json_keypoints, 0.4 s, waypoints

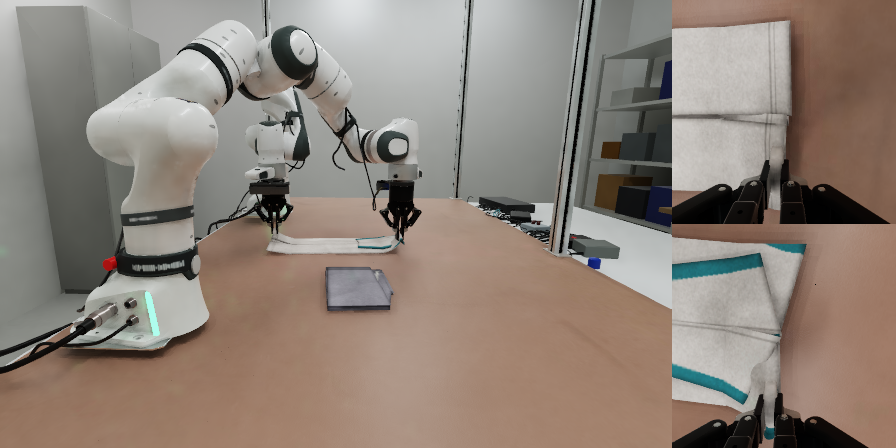R 488 4 52, 0 0 -100, 98 20 0, 12. L 77 79 49, 1 1 -100, -100 -7 -1, 12. Camera 331 -1159 340, -4 98 -21, 100 4 0
{"right": {"points": [487.6, 3.7, 171.6, 471.9, 0.6, 51.6, 503.1, 6.9, 51.6]}, "left": {"points": [76.4, 77.3, 169.2, 61.4, 77.7, 49.1, 93.1, 80.1, 49.3]}}

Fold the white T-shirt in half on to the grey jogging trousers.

{"right": {"points": [462.7, -16.5, 322.4, 452.9, -18.7, 202.4, 472.6, -15.4, 202.4]}, "left": {"points": [94.0, 76.0, 294.8, 88.8, 75.3, 174.5, 108.8, 75.9, 175.3]}}
